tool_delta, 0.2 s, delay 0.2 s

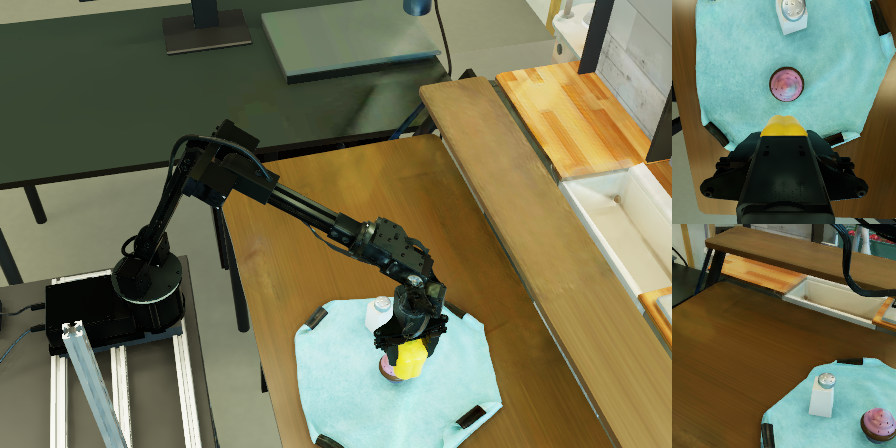R 95 905 642, -1 100 -1, 96 1 28, 42. Camera 1030, 0 72 70, 100 0 0

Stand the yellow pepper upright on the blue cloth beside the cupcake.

R461496533497500502489
